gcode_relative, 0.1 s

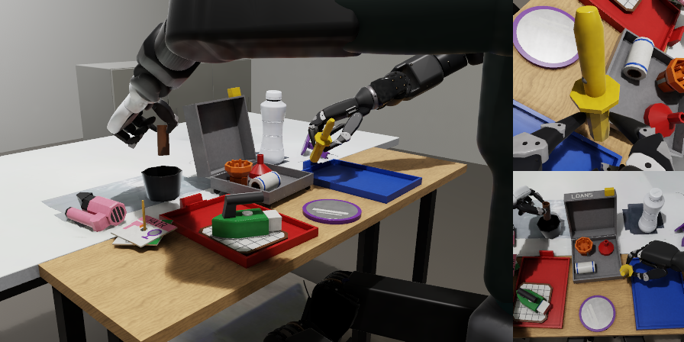R 444 -68 92, -6 67 -74, 83 44 34, 19, tips 20 73 204, 16 114 201, 3 69 135, -20 76 137, -43 84 138. L 647 191 140, 21 -74 -64, 94 34 -7, 21, tips 7 90 184, 10 133 180, 20 97 133, 42 104 129, 65 111 125. Camera -164 746 349, 67 -68 -29, -72 -70 0

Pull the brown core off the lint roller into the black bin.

T1 G91 G1 X0.0 Y0.0 Z0.0 A0.0 B0.0 C0.0 S0.0
T2 G91 G1 X2.0 Y0.8 Z-1.6 A0.1 B0.0 C0.3 S0.0
